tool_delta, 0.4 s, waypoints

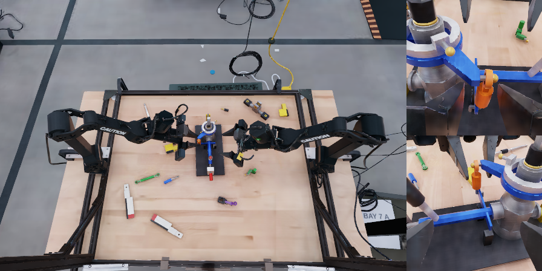R 63 915 366, -87 48 14, 18 2 98, 78. L -43 927 385, 86 51 1, 1 -1 -100, 29. Camera 1023, -2 92 40, 100 2 0

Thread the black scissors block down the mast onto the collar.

R498474490505483505472 L499500473500500500501
